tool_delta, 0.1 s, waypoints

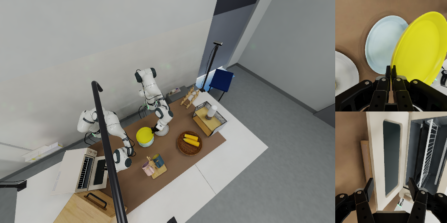R -610 1193 112, -79 60 -8, -60 -80 -9, 68. L -181 1145 469, -57 80 -20, -74 -60 -29, 5. Camera 1283, -2 84 54, 100 2 0

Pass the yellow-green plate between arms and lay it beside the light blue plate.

R501499501500501500501 L501507501498501501495
